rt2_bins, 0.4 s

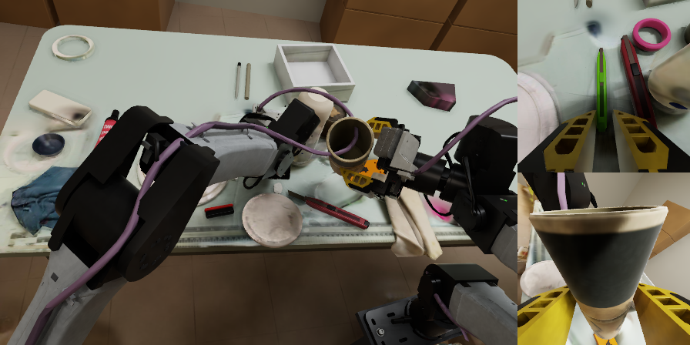R 247 -223 174, 73 63 -26, 64 -51 57, 66. L 374 -119 13, 59 -16 -79, -27 -96 -1, 20. Camera -54 96 604, 54 -28 -80, -28 -95 14

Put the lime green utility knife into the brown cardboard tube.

0 128 128 128 128 128 128 187 128 128 130 127 128 128 255
